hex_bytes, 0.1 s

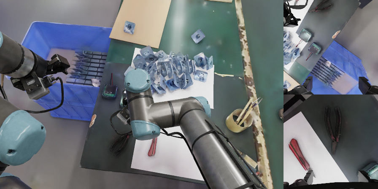R -12 791 288, 0 100 1, -72 -1 69, 87. L -282 539 328, 0 94 33, -88 16 -46, 88. Camera 902, 0 89 45, 100 0 0

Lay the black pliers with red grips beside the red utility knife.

9007F38B58117FD7E8000800800800800800800001
